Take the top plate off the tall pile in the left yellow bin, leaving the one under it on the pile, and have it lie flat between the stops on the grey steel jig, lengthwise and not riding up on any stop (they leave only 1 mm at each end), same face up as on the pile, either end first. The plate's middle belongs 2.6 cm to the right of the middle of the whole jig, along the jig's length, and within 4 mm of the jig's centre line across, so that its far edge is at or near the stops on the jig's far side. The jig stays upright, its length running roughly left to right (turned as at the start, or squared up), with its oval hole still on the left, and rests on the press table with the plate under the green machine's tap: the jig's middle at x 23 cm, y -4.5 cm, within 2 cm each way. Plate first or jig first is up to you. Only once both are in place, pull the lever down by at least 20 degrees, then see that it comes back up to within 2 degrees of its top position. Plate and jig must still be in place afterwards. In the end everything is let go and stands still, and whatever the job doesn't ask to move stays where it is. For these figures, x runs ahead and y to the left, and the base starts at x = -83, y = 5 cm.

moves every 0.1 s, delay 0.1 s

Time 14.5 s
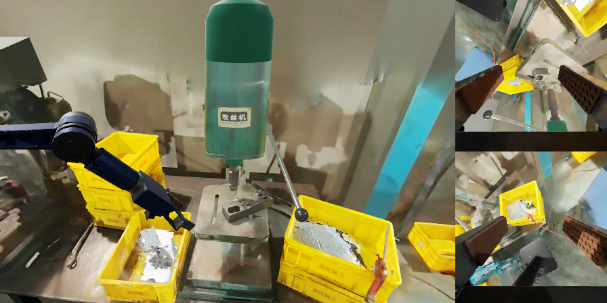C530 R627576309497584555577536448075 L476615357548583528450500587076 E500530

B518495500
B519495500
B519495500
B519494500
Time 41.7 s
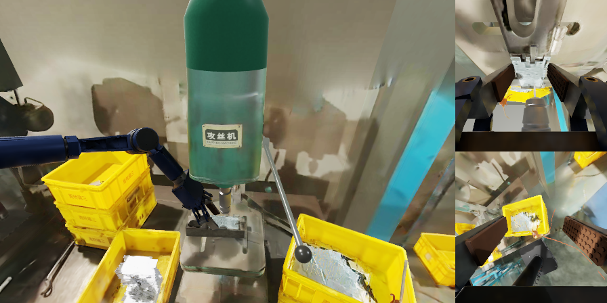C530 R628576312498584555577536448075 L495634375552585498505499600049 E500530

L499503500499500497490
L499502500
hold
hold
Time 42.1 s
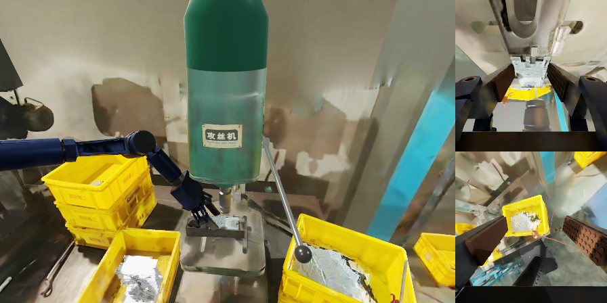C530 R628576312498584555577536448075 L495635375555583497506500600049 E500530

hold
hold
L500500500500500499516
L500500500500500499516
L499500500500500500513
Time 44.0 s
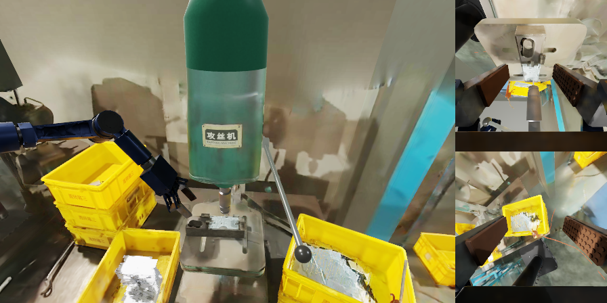C530 R628576312498584555577536448075 L476621376555583497505500600063 E500530

L494496500
hold
hold
hold
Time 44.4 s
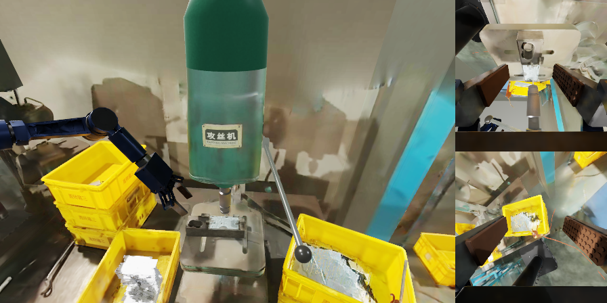C530 R628575312498584555577537448075 L473620376556583497505500600063 E500530

R500499500
R500496502500500499500
R500492504501500498500
R499488505501499497500
R497484507500498496500
R495481509500498495500
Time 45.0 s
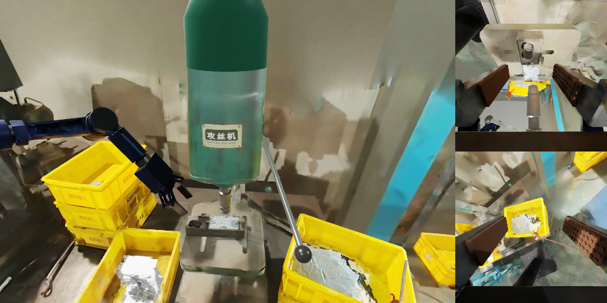C530 R627571314499583556579535449075 L473620376556583497505500600063 E500530

R492480510500498494500
R487480511500497493500
R481480513500495493500
R476482514499494493500
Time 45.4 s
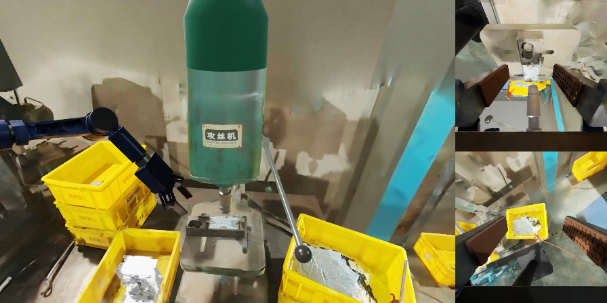C530 R622562319503582557584529453075 L473620376556583497505500600063 E500530

R470485515497494492500
R464490515497493492500
R457495515496492493500
R451501514495491494500
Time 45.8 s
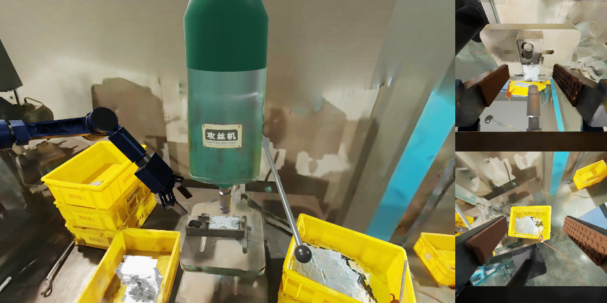C530 R607557326505584554590519462075 L473620376556583497505500600063 E500530

R447509512494490494500
R446517508492491494500
R444523504491490495500
R444529500492490496500
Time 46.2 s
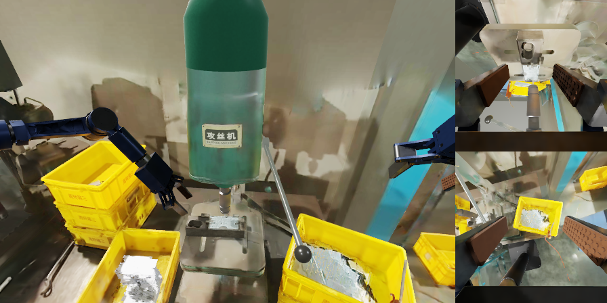C530 R584561331504588547596510474075 L473620376556583497505500600063 E500530

R444534496491491496500
R447536491490491496500
R451537487491492498500
R456537485491493498500
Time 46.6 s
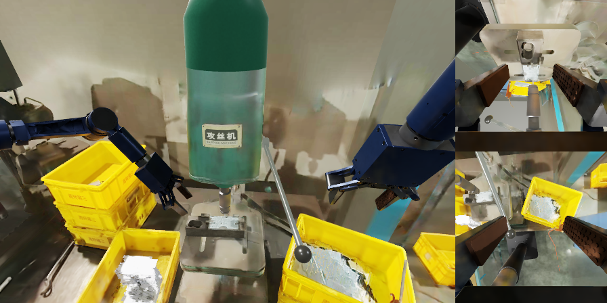C530 R560575329502594535599503486075 L473620376556583497505500600063 E500530

R463534484491493499500
R469531483493494499500
R475525485494496499500
R483519488496497499500
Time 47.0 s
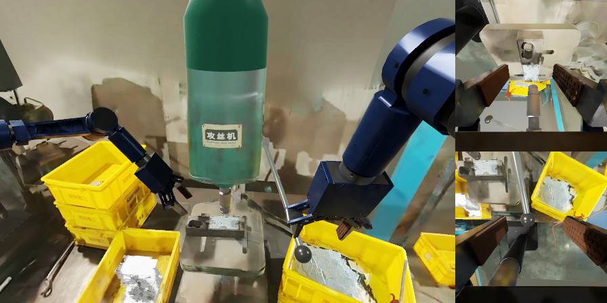C530 R544588322500597524600501495075 L473620376556583497505500600063 E500530

R491511493498498500500
R497504496
hold
hold
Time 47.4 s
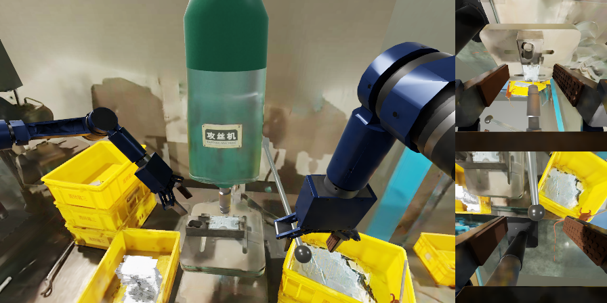C530 R541592320500598521600501497075 L473620376556583497505500600063 E500530

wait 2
R500506502500500500495
R501511505500500500495
R501511504
R501511504499501500492
R502512505499500500493
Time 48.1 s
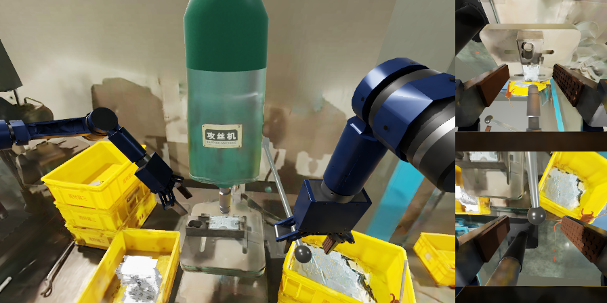C530 R541596321499598521600501497070 L473620376556583497505500600063 E500530

R502513504500500499495
R501509503
R501508502
R501510503
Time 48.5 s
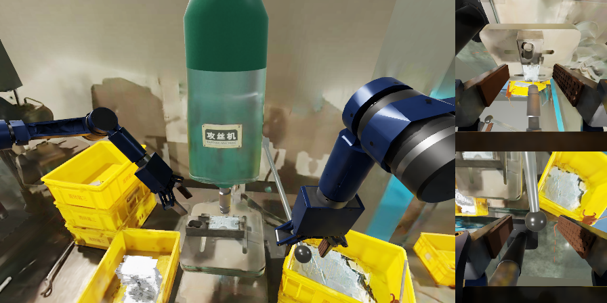C530 R541600323500598521600500497064 L473620376556583497505500600063 E500530

R501507502500500500462
R500502501500500500462
R500500500500500500474
R500500500500500500493
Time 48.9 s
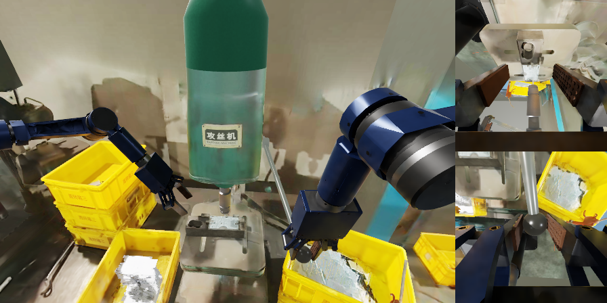C530 R542603324501598521600500497034 L473620376556583497505500600063 E500530

R500500500500500501492
R500500500500500501492
R500506502
R500512503
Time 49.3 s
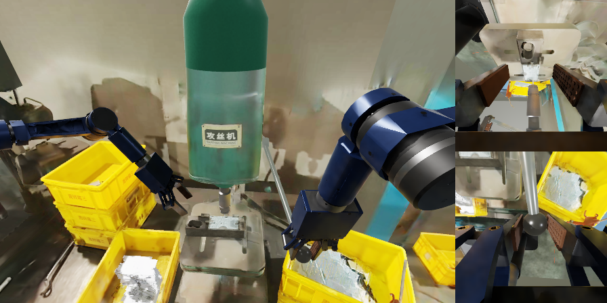C530 R542603324500598521600501497034 L473620376556583497505500600063 E500530

R500514503
R500508502
R501508502
R501511504
